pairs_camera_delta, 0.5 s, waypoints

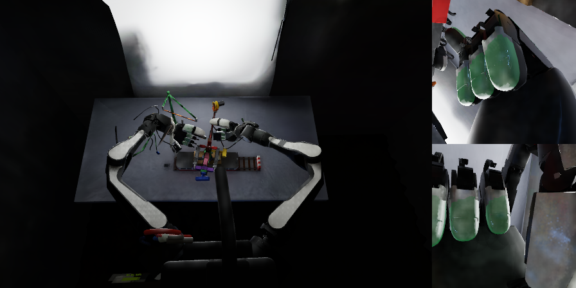R -19 -107 1255, -68 -70 19, -4 -22 -98, 11, tips 31 84 66, 35 49 73, 15 70 -3, 30 67 -19, 44 66 -31. L -59 -38 1217, 98 15 -15, 10 29 95, 40, tips 6 -107 87, 6 -42 90, 16 -80 19, 36 -79 13, 54 -79 7. Camera 1203, 2 -46 -89

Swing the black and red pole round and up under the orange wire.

R: position x=+0 y=-1 z=+0 rotation rx=+0.0 ry=-0.1 rz=+0.2 grip=-11 thumb thumb_x=+0 thumb_y=+0 thumb_z=+0 index index_x=+0 index_y=+0 index_z=+0 | L: position x=+12 y=-3 z=+25 rotation rx=+1.3 ry=-1.3 rz=+1.3 grip=-3 thumb thumb_x=+0 thumb_y=-1 thumb_z=+0 index index_x=+0 index_y=+1 index_z=+0 ring ring_x=+0 ring_y=+0 ring_z=+0
